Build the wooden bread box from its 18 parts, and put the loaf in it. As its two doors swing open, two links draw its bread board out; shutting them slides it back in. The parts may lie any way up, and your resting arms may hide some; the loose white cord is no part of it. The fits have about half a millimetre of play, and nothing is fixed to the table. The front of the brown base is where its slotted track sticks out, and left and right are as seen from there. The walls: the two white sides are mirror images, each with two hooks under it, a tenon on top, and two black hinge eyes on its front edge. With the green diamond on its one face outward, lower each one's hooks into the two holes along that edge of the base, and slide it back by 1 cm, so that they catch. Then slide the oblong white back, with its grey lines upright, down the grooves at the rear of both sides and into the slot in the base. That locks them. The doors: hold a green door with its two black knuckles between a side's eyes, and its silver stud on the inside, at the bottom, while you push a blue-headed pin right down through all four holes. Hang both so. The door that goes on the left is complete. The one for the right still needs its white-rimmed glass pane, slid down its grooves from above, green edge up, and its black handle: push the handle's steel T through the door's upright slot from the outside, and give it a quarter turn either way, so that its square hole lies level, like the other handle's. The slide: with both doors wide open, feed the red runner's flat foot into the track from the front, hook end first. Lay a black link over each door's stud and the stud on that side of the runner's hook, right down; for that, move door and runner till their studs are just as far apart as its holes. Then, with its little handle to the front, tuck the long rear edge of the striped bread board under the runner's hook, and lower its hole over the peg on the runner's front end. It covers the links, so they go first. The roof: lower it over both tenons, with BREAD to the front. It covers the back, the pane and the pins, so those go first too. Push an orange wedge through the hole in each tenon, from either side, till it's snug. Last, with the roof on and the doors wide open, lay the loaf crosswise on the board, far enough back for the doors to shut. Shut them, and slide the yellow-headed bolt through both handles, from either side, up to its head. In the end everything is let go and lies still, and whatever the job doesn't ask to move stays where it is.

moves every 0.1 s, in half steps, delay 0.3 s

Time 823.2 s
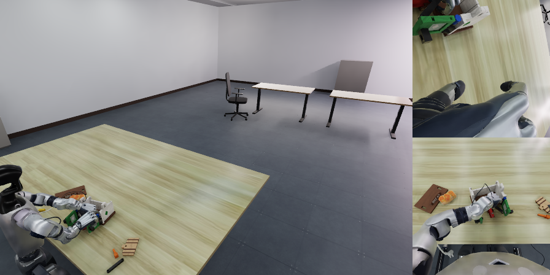C524 R354726482516562577554430546041e336682423 L320768522500599486595504529013e253724520

L514484500505504492490
L514484500503504493490
L516484499505504492490
L514484500504504495490
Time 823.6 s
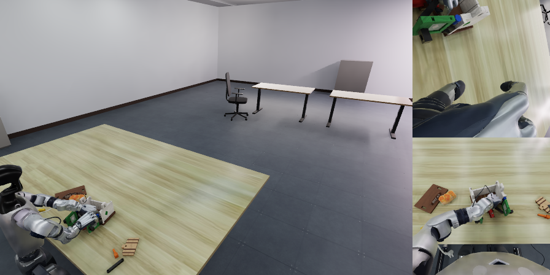C524 R354726482516562577554430546041e336682423 L320769521500599486595504530013e253725519

L510488501
L506492501
hold
hold
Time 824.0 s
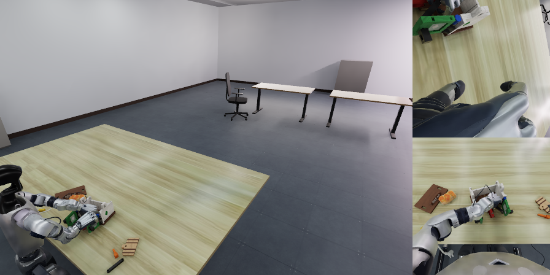C524 R354726482516562577554430546041e336682423 L322768522502599488596502528013e254725519

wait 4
L500500500500496500490
L497500502500494500490
L498500504500494500490
hold
L497504502
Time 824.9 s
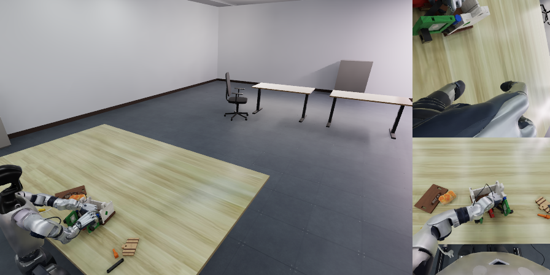C524 R354726482516562577554430546041e336682423 L322767522503599488596501529013e254724519

L497504499
L497504499
L498504501
hold
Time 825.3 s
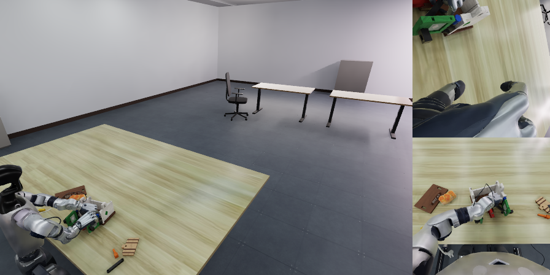C524 R354726482516562577554430546041e336682423 L322767522503599488595501530013e254724519

hold
hold
hold
hold
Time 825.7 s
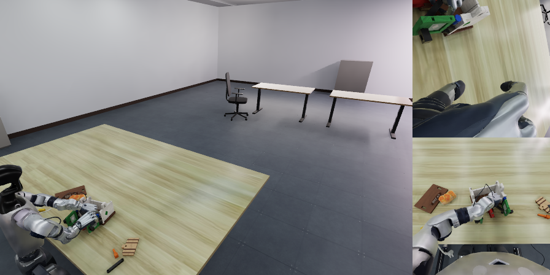C524 R354726482516562577554430546041e336682423 L322767522503599488595501531013e254725519

L499502498500492500490
L498504497500486500490
L498504497502488499490
L501502497502494499490
L501506497
L502508496
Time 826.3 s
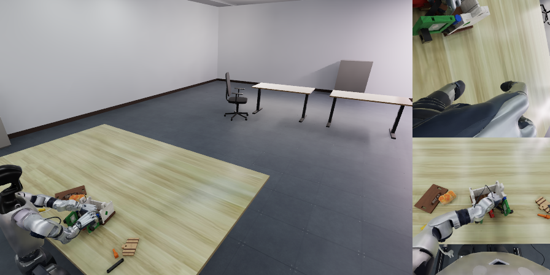C524 R354726482516562577554430546041e336682423 L322768522503599488594502535013e254725518

L501510497500498500490
L500510496500496500490
L498506497
hold
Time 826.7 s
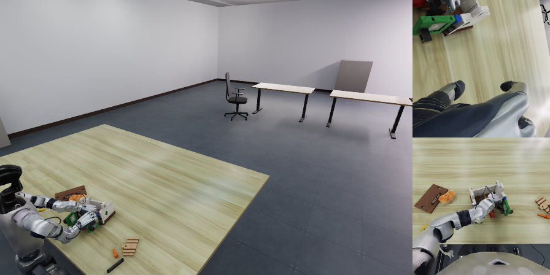C524 R354726482516562577554430546041e336682423 L322769522504599488593501537013e254726517

hold
hold
hold
L501500497
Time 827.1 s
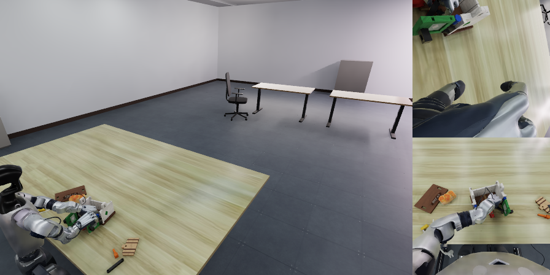C524 R354726482516562577554430546041e336682423 L322769521504599488592501539013e254727517

L501500494
hold
hold
hold
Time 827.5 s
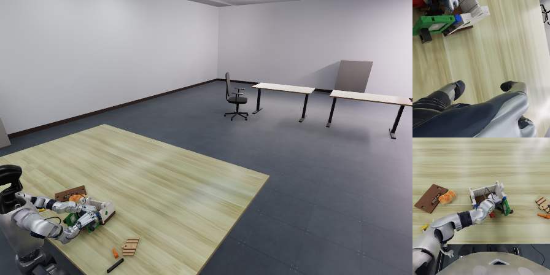C524 R354726482516562577554430546041e336682423 L322770521504599488592501539013e254727516

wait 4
L500502500
L501504502
L501508502
L499512503
L499512503
L499514503
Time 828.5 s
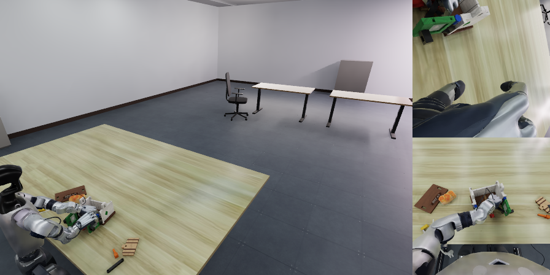C524 R354726482516562577554430546041e336682423 L322770521504599488592501539013e254727516

L498510501
L498510501
L498504501
L498504501
